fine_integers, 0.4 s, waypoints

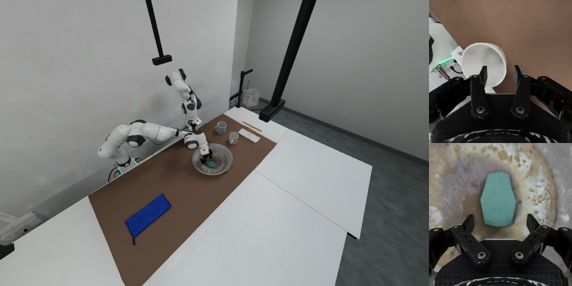R 580 126 33, 24 6 -97, 23 -97 0, 87. L 225 259 114, -17 11 -98, 81 -55 -20, 46. Camera 1180 -403 1127, -48 49 -72, 71 70 0
57995,12635,3284,-30629,-3569,-3874,8732,22489,25911,11398,-26139,-13902,1464,4589

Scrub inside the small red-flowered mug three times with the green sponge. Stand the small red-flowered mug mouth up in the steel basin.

58372,12985,2314,-30717,-3027,-4087,8730,22184,25743,8352,-26187,-14138,1284,4622
